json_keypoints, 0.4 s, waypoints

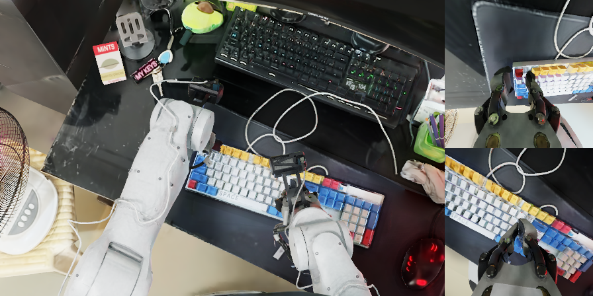R 394 -142 46, 56 8 -82, 13 -99 0, 0. L 507 38 43, 9 -14 -99, -38 -92 10, 28. Camera 194 19 1327, 23 -2 -97, -7 -100 0
{"right": {"points": [326.5, -150.9, 144.4, 392.5, -131.7, 45.6, 395.2, -151.6, 45.5]}, "left": {"points": [496.6, 54.5, 161.1, 497.9, 15.5, 45.1, 516.0, 59.6, 40.4]}}

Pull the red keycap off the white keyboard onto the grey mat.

{"right": {"points": [323.2, -153.1, 136.6, 386.4, -134.9, 35.7, 389.0, -154.7, 35.8]}, "left": {"points": [497.7, 54.0, 162.0, 504.5, 27.1, 44.8, 512.1, 45.5, 42.7]}}
